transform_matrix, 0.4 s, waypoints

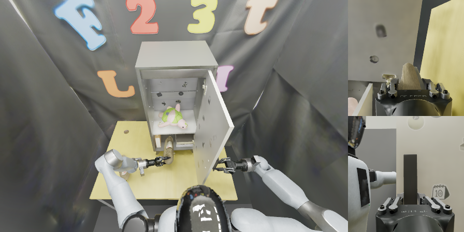R 278 -157 498, -7 98 17, 100 7 0, 30. L 462 101 179, 20 -97 -10, -13 8 -99, 54. Camera -40 72 1266, 67 -1 -74, -1 -100 0
right matrix: 0.012 0.997 -0.072 0.278 -0.171 0.073 0.983 -0.157 0.985 0.001 0.171 0.498; gripper: 0.030
left matrix: -0.971 -0.126 0.204 0.462 -0.215 0.075 -0.974 0.101 0.108 -0.989 -0.100 0.179; gripper: 0.054

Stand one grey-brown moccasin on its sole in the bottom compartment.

right matrix: 0.010 0.998 -0.059 0.282 -0.170 0.060 0.984 -0.159 0.985 0.000 0.171 0.498; gripper: 0.000
left matrix: -0.972 -0.117 0.205 0.498 -0.215 0.080 -0.973 0.103 0.097 -0.990 -0.103 0.173; gripper: 0.013
